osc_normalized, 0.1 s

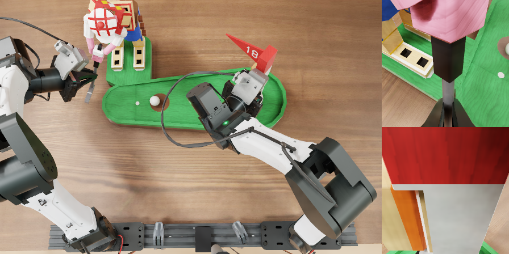R 375 -148 152, 73 -65 -21, -66 -75 5, 16. L 410 287 122, 39 -69 -62, -85 -52 4, 8. Camera 32 22 907, 28 1 -96, -1 -100 -1

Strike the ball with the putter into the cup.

[0.000, 0.000, 0.000, 0.000, 0.000, 0.000, 1.00, 0.007, 0.018, 0.008, 0.019, -0.001, -0.020, 0.97]
